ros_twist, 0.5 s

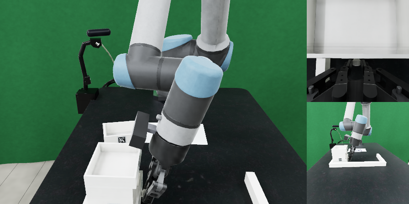R 567 -81 36, -1 -31 -95, -100 2 1, 23. Camera 988 -61 444, -91 -2 -42, -3 100 0

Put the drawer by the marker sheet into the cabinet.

twist: {linear: {x: 0.000, y: 0.034, z: 0.144}, angular: {x: 0.00, y: 0.00, z: 0.00}}
gripper: {position: 0.036}
